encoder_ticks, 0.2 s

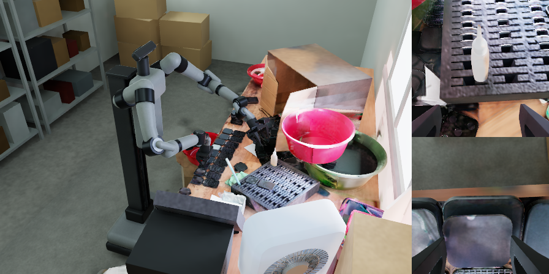R joints -31 32 -69 -108 -60 -21 -79, 297 16 25, -1 -1 -100, 3 100 -1, 47. L joints -34 40 -38 -96 51 36 1, 592 120 172, 66 -40 -64, -51 -86 0, 59. Camera 829 -1456 1272, -28 78 -56, 94 34 0
1692,2409,1259,815,1362,1805,1149,47,1663,2505,1617,953,2631,2453,2060,59

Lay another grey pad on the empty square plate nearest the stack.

1691,2409,1256,817,1360,1805,1161,43,1663,2505,1617,953,2631,2453,2060,60
